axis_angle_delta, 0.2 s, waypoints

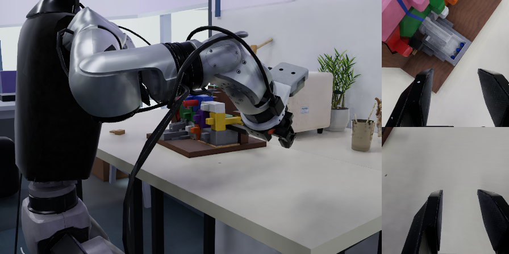R 235 -301 98, 74 34 -59, 26 -94 -22, 34. L 263 173 111, 26 -46 -85, -86 -51 1, 44. Camera -232 -733 236, 55 81 -19, 83 -56 0

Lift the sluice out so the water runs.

right position: 0.0 0.0 0.0; rotation: 0.99 0.12 -0.12 0.1
left position: 0.3 -0.6 0.5; rotation: -0.75 -0.64 -0.14 3.3
